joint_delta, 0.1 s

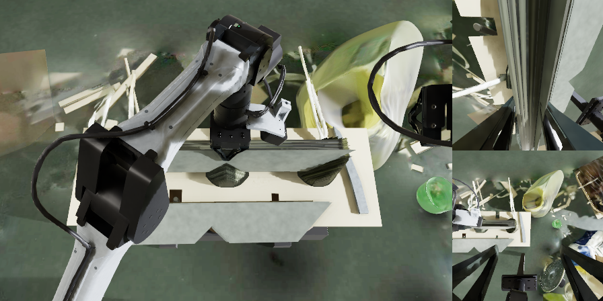R joints -12 78 99 -83 -5 -12, 282 -293 310, 48 -1 -88, 2 -100 2, 98. L joints -35 140 134 -94 3 55, 346 -7 84, -16 6 -98, -99 0 16, 39. Camera 53 2 712, 41 -1 -91, -1 -100 1

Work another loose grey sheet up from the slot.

L509510519492528514461
